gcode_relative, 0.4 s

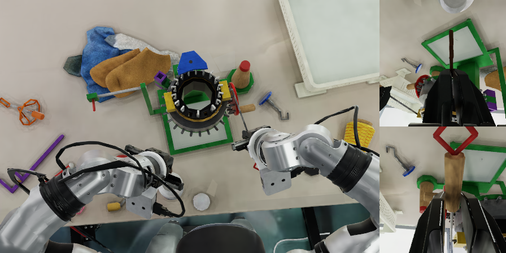R 259 -88 187, 33 11 -94, -30 95 0, 14. L 223 76 190, 30 -31 -90, 42 89 -16, 3. Camera 90 39 927, 26 -1 -96, -4 -100 0

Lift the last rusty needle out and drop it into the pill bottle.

T1 G91 G1 X0.0 Y0.0 Z0.0 A0.0 B0.0 C0.0 S0.0
T2 G91 G1 X-9.8 Y2.1 Z-23.4 A-0.4 B0.9 C-0.9 S0.0
